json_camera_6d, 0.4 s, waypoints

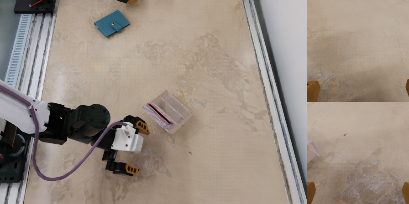R -32 129 715, 83 37 43, -21 90 -38, 93. L -58 -415 990, 80 42 43, -22 87 -45, 93. Camera 753, 1 -44 -90
{"right": {"position": [-0.032, 0.129, 0.715], "rotation": [0.525, -0.223, -0.821, -0.208, 0.902, -0.378], "gripper": 0.093}, "left": {"position": [-0.058, -0.415, 0.990], "rotation": [0.561, -0.264, -0.784, -0.220, 0.866, -0.449], "gripper": 0.093}}

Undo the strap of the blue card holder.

{"right": {"position": [-0.033, 0.110, 0.676], "rotation": [0.527, -0.223, -0.820, -0.208, 0.902, -0.379], "gripper": 0.093}, "left": {"position": [-0.064, -0.418, 0.947], "rotation": [0.612, -0.286, -0.738, -0.162, 0.867, -0.470], "gripper": 0.093}}
